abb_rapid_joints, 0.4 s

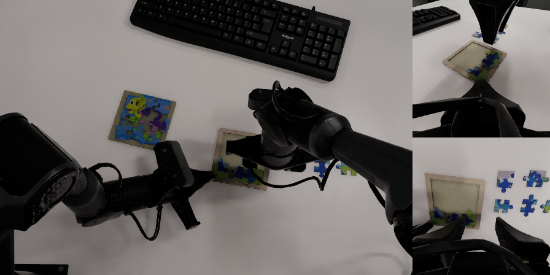R joints 39 105 -58 -1 49 42, 241 -110 51, 1 -2 -100, -6 -100 2, 53. L joints -41 122 -22 26 -61 -1, 219 4 15, 35 -77 -53, -91 -42 0, 0. Camera 7 -9 852, 33 2 -94, 3 -100 -1
T_ROB_R: MoveAbsJ [39.4,105.2,-57.5,-0.5,49.1,41.7], vmax, fine, tool0;
T_ROB_R: g_MoveTo 52.7;
T_ROB_L: MoveAbsJ [-40.8,121.7,-22.1,26.4,-60.5,-0.6], vmax, fine, tool0;
T_ROB_L: g_MoveTo 0.0;

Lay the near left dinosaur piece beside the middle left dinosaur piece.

T_ROB_R: MoveAbsJ [43.5,110.1,-63.7,2.6,51.6,64.9], vmax, fine, tool0;
T_ROB_R: g_MoveTo 52.6;
T_ROB_L: MoveAbsJ [-40.9,121.0,-22.4,26.7,-58.0,-1.5], vmax, fine, tool0;
